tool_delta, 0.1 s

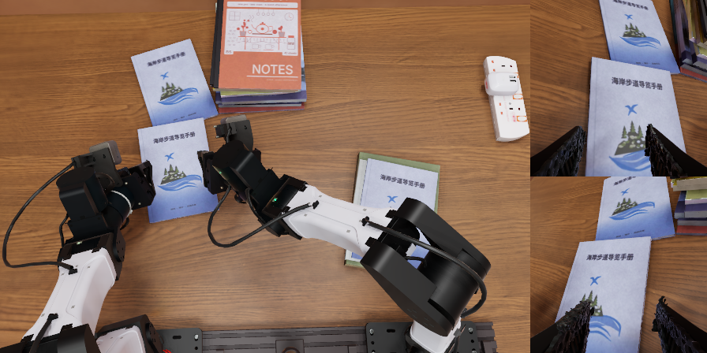R -99 797 316, -53 58 62, 85 38 37, 43. L -247 807 287, 11 60 79, 92 -36 14, 43. Camera 897, 0 95 32, 100 0 0

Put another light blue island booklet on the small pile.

R498491517496502501499 L502496503491498504501
